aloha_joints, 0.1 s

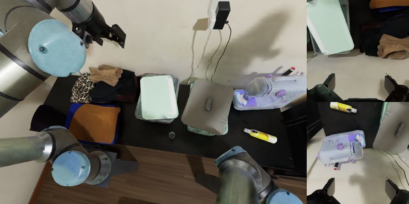R joints 44 -126 111 -96 -70 -40, 376 -415 517, 48 0 -88, 2 100 1, 88. L joints 59 -109 106 -106 -84 -25, 456 265 468, 33 -7 -94, 7 100 -4, 88. Camera 70 10 835, 40 14 -91, 16 -98 -8
[1.029, -1.904, 1.851, -1.858, -1.464, -0.444, 1.00, 0.773, -2.207, 1.932, -1.674, -1.226, -0.698, 1.00]

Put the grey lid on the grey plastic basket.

[0.848, -1.663, 1.763, -1.916, -1.491, -0.586, 1.00, 0.773, -2.207, 1.932, -1.674, -1.226, -0.698, 1.00]
